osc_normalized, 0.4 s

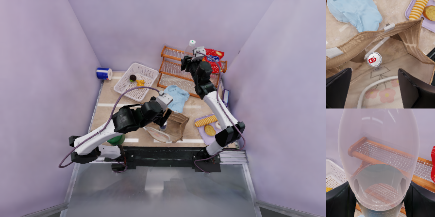R 508 -121 422, 97 23 6, 23 -97 2, 58. L 179 28 352, 61 -55 -57, -66 -75 1, 65. Camera -108 49 967, 45 -4 -89, 0 -100 5

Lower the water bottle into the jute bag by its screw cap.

[-0.282, 0.067, -0.026, 0.002, 0.002, 0.222, -0.11, -0.069, 0.045, 0.143, -0.061, -0.048, -0.201, -0.50]
